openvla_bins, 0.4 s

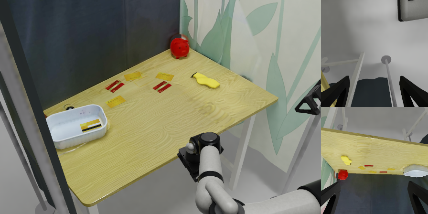R 475 -15 1074, -44 33 83, -67 50 -55, 89. L 112 233 1162, 0 73 68, 44 61 -66, 66. Base. Camera 1031, 0 -74 -67

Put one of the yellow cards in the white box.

115 108 95 121 126 119 252 93 102 141 128 131 132 188 128 128 128
